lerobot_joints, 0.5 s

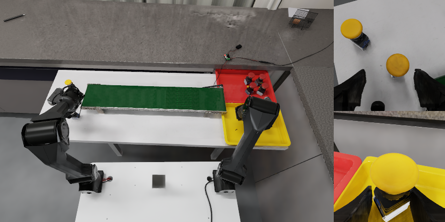R joints -20 119 -46 66 -53 -20, 319 -576 41, 24 -86 -44, -97 -26 -1, 44. L joints 8 92 -51 46 42 -93, 309 432 117, 22 53 -82, 93 -36 2, 55. Camera -153 -37 896, 50 0 -87, -1 -100 0
{"right_j1.pos": -20.4, "right_j2.pos": 119.3, "right_j3.pos": -46.1, "right_j4.pos": 65.5, "right_j5.pos": -53.3, "right_j6.pos": -20.1, "right_grip.pos": 45, "left_j1.pos": 7.6, "left_j2.pos": 92.4, "left_j3.pos": -50.6, "left_j4.pos": 45.5, "left_j5.pos": 42.0, "left_j6.pos": -92.9, "left_grip.pos": 55}

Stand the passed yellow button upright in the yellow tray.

{"right_j1.pos": -20.6, "right_j2.pos": 121.6, "right_j3.pos": -45.6, "right_j4.pos": 63.5, "right_j5.pos": -53.0, "right_j6.pos": -19.4, "right_grip.pos": 12, "left_j1.pos": 7.6, "left_j2.pos": 94.4, "left_j3.pos": -50.0, "left_j4.pos": 51.7, "left_j5.pos": 38.9, "left_j6.pos": -93.4, "left_grip.pos": 56}
